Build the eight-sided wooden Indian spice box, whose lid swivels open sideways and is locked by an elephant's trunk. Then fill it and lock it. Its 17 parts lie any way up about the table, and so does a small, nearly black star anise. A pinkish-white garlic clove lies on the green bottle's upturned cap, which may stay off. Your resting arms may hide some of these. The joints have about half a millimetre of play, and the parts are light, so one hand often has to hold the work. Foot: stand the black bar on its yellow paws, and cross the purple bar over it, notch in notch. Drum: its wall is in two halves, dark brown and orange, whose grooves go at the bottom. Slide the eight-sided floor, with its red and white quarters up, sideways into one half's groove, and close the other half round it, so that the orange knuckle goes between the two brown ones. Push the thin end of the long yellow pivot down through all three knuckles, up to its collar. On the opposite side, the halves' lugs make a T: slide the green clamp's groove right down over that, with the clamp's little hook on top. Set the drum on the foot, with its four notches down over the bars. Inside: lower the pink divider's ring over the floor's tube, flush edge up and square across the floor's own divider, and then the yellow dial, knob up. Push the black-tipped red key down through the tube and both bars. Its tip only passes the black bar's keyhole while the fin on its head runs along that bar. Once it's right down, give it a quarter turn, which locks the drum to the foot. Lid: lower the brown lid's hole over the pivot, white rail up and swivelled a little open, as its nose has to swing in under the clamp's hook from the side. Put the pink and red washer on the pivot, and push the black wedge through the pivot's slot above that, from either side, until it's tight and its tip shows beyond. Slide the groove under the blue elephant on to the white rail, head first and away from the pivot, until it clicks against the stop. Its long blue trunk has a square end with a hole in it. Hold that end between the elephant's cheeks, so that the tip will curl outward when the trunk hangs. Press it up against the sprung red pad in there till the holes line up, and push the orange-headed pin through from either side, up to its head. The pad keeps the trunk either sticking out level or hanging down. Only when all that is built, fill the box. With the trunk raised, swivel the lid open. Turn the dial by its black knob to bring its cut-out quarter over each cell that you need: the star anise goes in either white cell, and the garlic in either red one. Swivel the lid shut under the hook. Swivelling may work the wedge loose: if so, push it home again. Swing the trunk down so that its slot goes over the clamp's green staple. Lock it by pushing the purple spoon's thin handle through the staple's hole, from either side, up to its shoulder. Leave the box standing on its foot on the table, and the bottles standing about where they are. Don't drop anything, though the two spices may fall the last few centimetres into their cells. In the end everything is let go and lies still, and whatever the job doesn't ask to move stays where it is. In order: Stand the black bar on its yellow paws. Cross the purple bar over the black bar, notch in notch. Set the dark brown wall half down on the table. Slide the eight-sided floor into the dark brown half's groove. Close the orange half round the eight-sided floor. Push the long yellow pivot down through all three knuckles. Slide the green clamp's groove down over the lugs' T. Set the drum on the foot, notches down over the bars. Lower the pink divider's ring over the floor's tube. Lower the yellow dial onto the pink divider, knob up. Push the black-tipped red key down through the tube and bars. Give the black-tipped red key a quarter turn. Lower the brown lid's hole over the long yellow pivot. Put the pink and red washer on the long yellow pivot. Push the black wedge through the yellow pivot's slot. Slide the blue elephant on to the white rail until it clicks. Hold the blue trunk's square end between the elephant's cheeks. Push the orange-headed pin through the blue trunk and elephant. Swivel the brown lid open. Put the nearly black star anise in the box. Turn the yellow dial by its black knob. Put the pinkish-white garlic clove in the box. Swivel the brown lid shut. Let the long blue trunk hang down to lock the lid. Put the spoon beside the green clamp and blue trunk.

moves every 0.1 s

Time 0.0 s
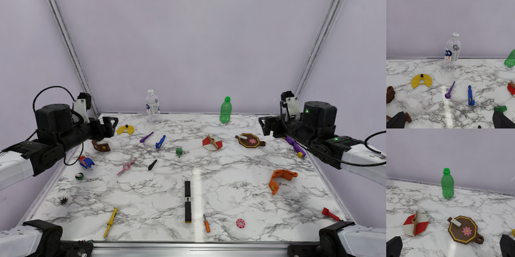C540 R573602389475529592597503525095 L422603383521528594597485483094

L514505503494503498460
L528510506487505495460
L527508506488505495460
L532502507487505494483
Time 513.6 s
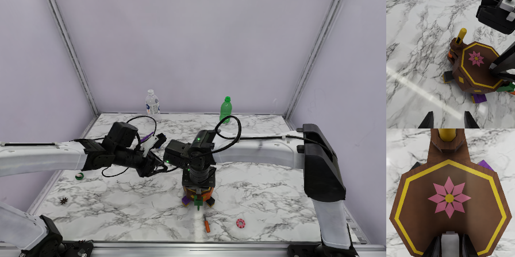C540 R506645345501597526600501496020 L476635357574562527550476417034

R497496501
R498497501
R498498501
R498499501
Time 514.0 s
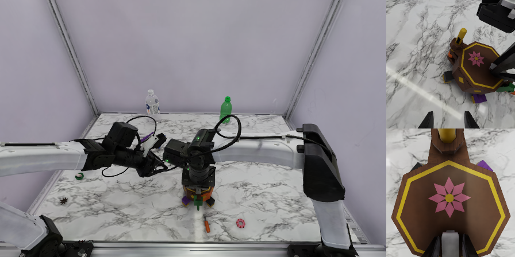C540 R506645345501597526600500495020 L476635357574562527550476417034

R498499501
R498499501
R498499501
hold
R499499500500500501512
R499500500500500500512
R500500500500500500508
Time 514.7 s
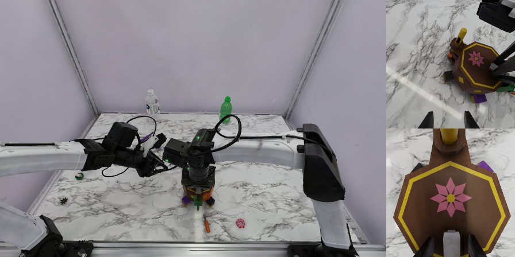C540 R506644345500596526600501495031 L476635357574562527550476417034

hold
R501502499
R501502499
R502501499
R502500499
R502500498
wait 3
R501494498
R501489497
R502481494
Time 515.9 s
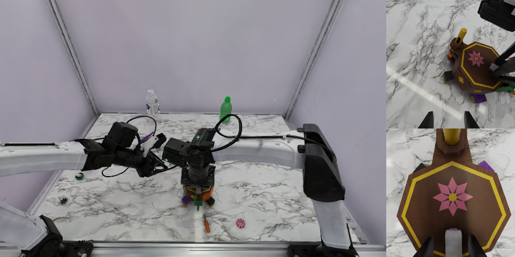C540 R505643345500596526600502495031 L476635357574562527550476417034

R504474490
R516474481499499500500
R527475473499498499500
R529477475
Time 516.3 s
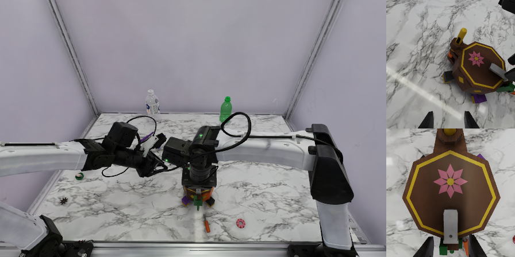C540 R507638341499596526600502497031 L476635357574562527550476417034

R536485473499497499500
R538497473499497499500
R544507471499497498500
R541510472500497500500
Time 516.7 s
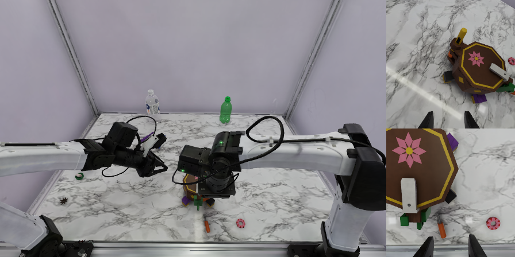C540 R520637332502597525600498500031 L476635357574562527550476417034

R536512475500497502500
R534515477501497502500
R523511486501498502500
R522516487501498502514
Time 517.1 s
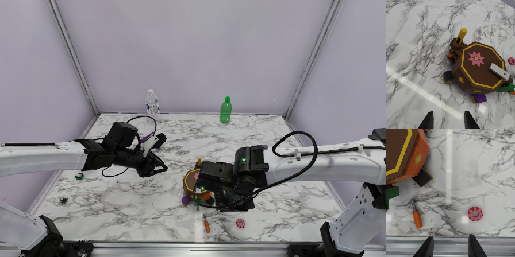C540 R530641325501597525600498504034 L476635357574562527550476417034

R522518490501498502514
R526522488500498501509
R524519489
R513511493
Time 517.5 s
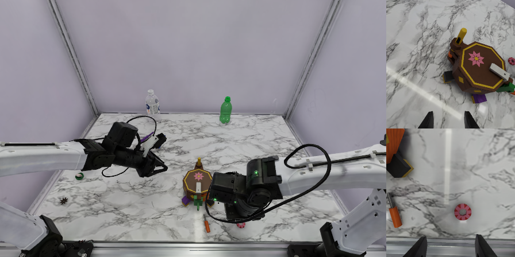C540 R537647322501597525600498506045 L476635357574562527550476417034

R510512496
R508512497
R511514497500499501500
R511512497
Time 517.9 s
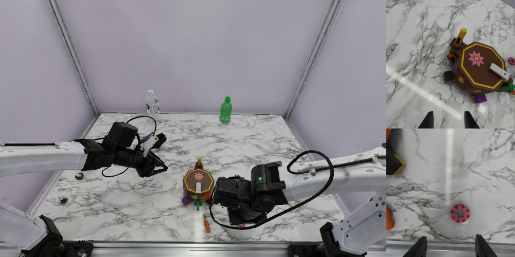C540 R539650321499597525600499506045 L476635357574562527550476417034

R509510497
R508509498
R508510498
R509510497
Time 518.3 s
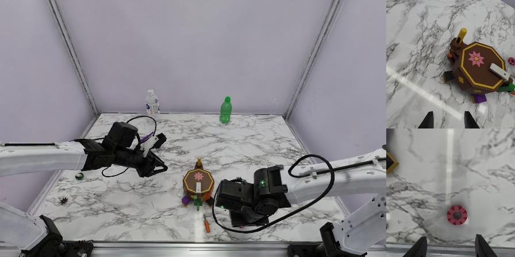C540 R540653321499597525600500506045 L476635357574562527550476417034

R508508497
R507505498
R505503498
R505503498
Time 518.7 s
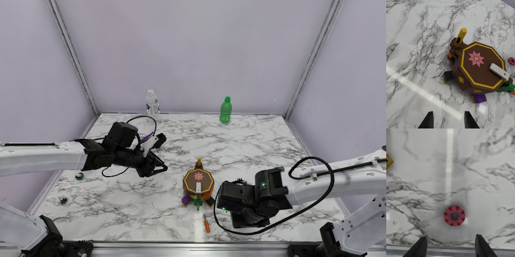C540 R541654320498597525600500506045 L476635357574562527550476417034

R506503498
R506503498
R506502498
R503501499
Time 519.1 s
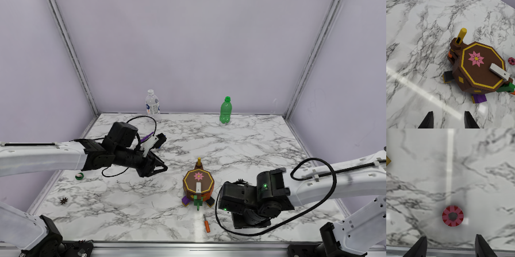C540 R542654320498597526600501506045 L476635357574562527550476417034

hold
hold
hold
R500509502500499500500
R500516504
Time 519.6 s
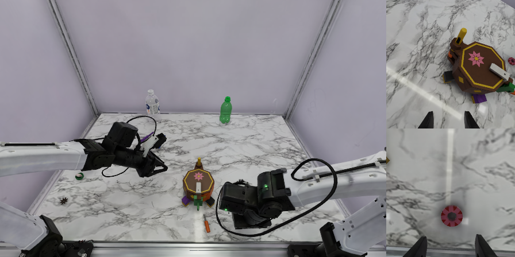C540 R542655320498597526600501506045 L476635357574562527550476417034

R500520506500498500500
R498518506
R497517507
R497514507
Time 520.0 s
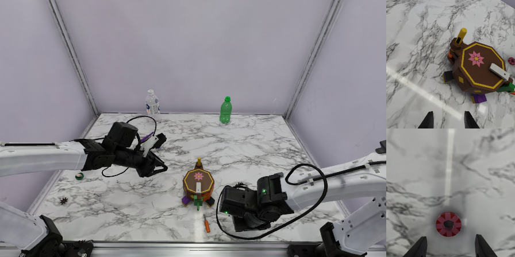C540 R543660321498597526600500509045 L476635357574562527550476417034

R497513506
R498512506
R499513505
R499513505
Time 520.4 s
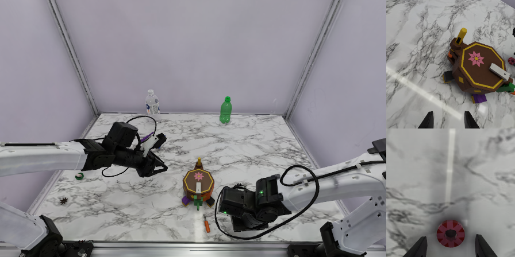C540 R543663322497596526600501509045 L476635357574562527550476417034

R500511504
R499508504
R500505503
R501504503
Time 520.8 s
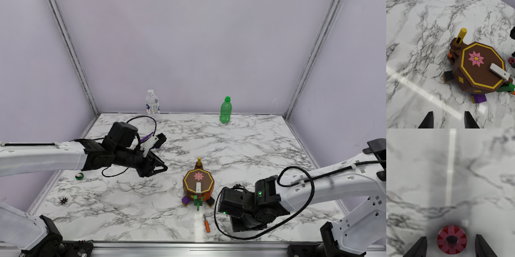C540 R542664322496596526600501509045 L476635357574562527550476417034

R501504502
R502504502
R501504501
R501502500
